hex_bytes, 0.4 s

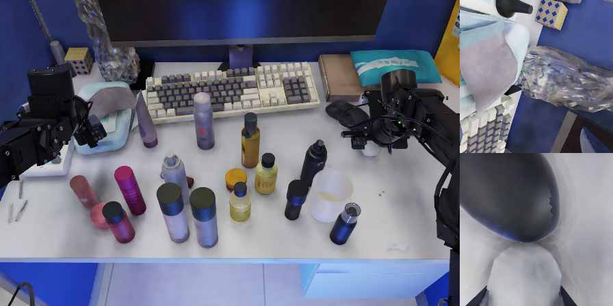R 322 691 548, 1 92 39, 100 -1 0, 49. L -311 549 562, -15 49 86, -30 -85 43, 87. Camera 710, -1 80 60, 100 1 0

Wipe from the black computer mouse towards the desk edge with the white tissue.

7EA80484E7FE800804EC1800800800800800800004
